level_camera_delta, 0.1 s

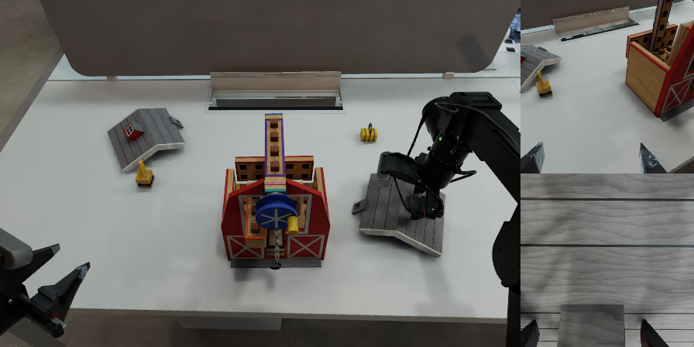R 296 645 451, -10 100 0, 34 3 94, 62. L -292 485 252, 47 31 83, 87 0 -49, 60. Camera 701, -3 77 64, 100 3 0

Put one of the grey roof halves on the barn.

R499497502502500500499 L500500500500500500501
